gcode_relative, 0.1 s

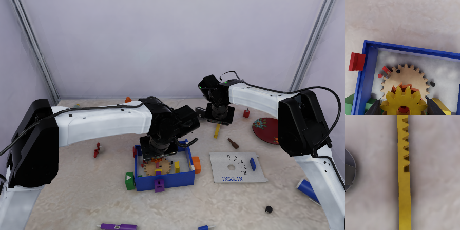R 515 -177 61, 47 -17 -87, -32 -95 1, 36. L 310 64 113, 46 16 -87, 29 -96 -2, 47. Camera -169 10 665, 77 0 -64, 0 -100 0

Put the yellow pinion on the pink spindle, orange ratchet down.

T1 G91 G1 X0.0 Y0.0 Z0.0 A0.0 B0.0 C0.0 S34.8
T2 G91 G1 X-0.4 Y-0.3 Z0.3 A0.0 B0.0 C0.0 S40.9
